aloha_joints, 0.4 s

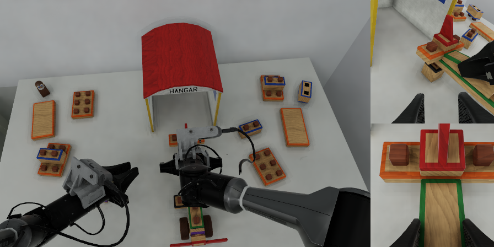R joints 54 109 -69 -48 43 88, 330 -7 80, 59 -1 -80, -1 -100 0, 31. L joints 3 93 -20 65 -62 -41, 294 138 128, 58 -75 -33, -66 -67 35, 27. Camera 31 36 772, 50 -6 -86, -11 -99 0
[0.046, 1.623, -0.348, 1.139, -1.077, -0.712, 0.29, 0.938, 1.908, -1.207, -0.835, 0.744, 1.542, 0.33]

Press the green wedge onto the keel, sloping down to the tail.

[0.046, 1.623, -0.348, 1.139, -1.077, -0.712, 0.30, 0.943, 1.909, -1.208, -0.819, 0.756, 1.528, 0.00]
